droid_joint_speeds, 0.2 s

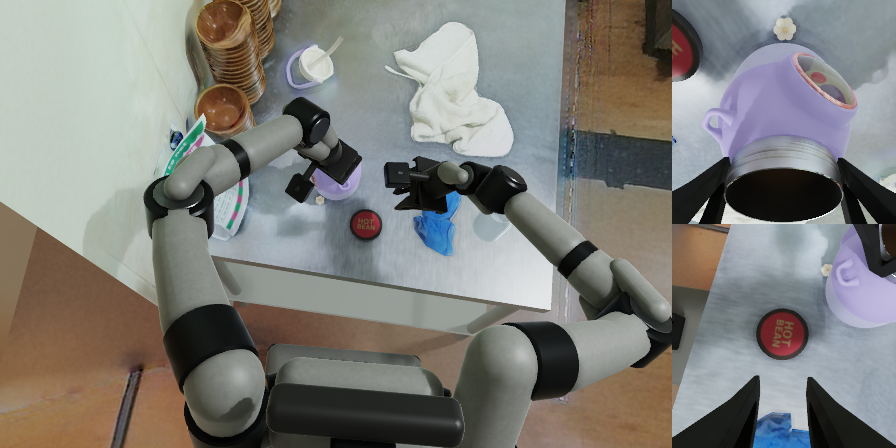R joints -37 54 -52 -110 9 19 -59, 410 -66 148, -9 57 -82, 99 15 -1, 29. L joints -66 21 -78 -69 -91 -51 -12, 487 71 123, 19 -12 -97, 53 85 0, 66. Camera -1 30 1224, 31 2 -95, 9 -100 1

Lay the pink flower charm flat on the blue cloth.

[0.00, 0.00, 0.00, 0.00, 0.00, 0.00, 0.00, 0.69, 0.01, -0.01, -0.01, 0.01, -0.01, 0.02, 0.02, 0.72]
